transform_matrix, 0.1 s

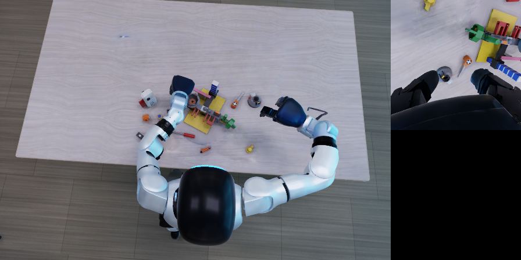R 280 -228 190, 19 34 -92, 22 90 37, 44, tips -19 63 129, -18 115 127, -51 51 53. L 391 88 79, 1 17 -99, 91 -40 -6, 22, tips 2 68 126, 3 96 131, 43 43 56. Camera 31 27 996, 23 1 -97, 3 -100 0
right matrix: -0.957 0.216 0.194 0.280 0.271 0.902 0.335 -0.228 -0.103 0.374 -0.922 0.190; gripper: 0.044; thumb: -0.019 0.063 0.129; index: -0.018 0.115 0.127; middle: -0.051 0.051 0.053
left matrix: 0.404 0.915 0.009 0.391 0.901 -0.400 0.170 0.088 0.159 -0.061 -0.985 0.079; gripper: 0.022; thumb: 0.002 0.068 0.126; index: 0.003 0.096 0.131; middle: 0.043 0.043 0.056

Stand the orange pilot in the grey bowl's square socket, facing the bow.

right matrix: -0.957 0.215 0.195 0.280 0.271 0.902 0.335 -0.228 -0.104 0.374 -0.922 0.190; gripper: 0.050
left matrix: 0.422 0.906 0.035 0.387 0.889 -0.421 0.181 0.084 0.179 -0.045 -0.983 0.103; gripper: 0.028; index: 0.003 0.095 0.130
